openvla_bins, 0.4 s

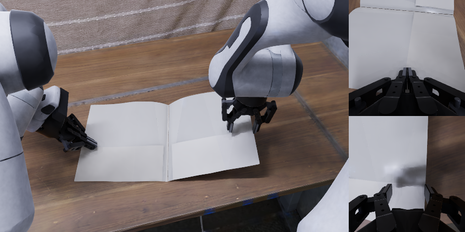R 179 29 1073, -6 70 71, 100 5 4, 55. L -230 75 1116, 68 47 57, 13 69 -72, 1. Camera 855, 0 -72 -70

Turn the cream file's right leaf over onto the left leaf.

130 128 129 128 127 129 165 128 128 128 128 127 127 1
